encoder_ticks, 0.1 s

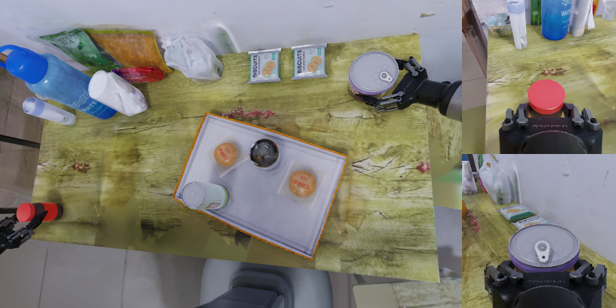R joints -27 50 -12 31 32 16 -64, 618 -335 36, 50 73 -46, 82 -57 0, 92. L joints 6 19 99 -87 -78 -30 25, 257 593 71, 74 -20 -64, -26 -97 0, 57. Camera 310 -203 719, 17 28 -94, 5 -96 -28
1745,2622,1916,2403,2410,2230,1316,92,2114,2268,3179,1060,1164,1702,2332,57

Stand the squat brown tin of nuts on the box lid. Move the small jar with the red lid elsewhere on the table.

1729,2604,1920,2449,2414,2208,1330,52,2112,2280,3166,1046,1174,1718,2331,17
